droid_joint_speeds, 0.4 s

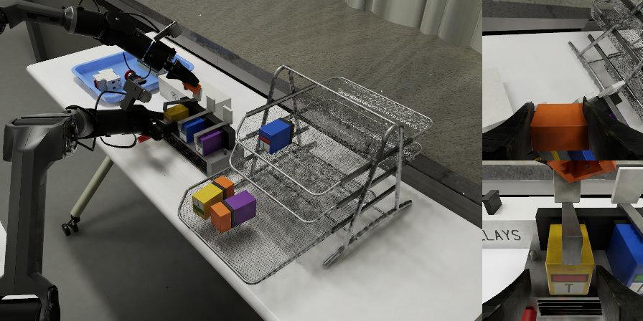R joints 57 142 -105 87 -51 -63, 468 104 72, 94 2 -33, 3 -100 2, 56. L joints -11 122 -95 -58 31 45, 541 90 165, 61 -55 -57, -41 -84 36, 46. Camera 4 -789 704, 49 63 -61, 79 -61 1

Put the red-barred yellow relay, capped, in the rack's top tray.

[-0.04, 0.05, -0.10, 0.03, 0.03, -0.06, 0.43, 0.00, 0.08, -0.12, 0.04, 0.03, -0.05, 0.70]
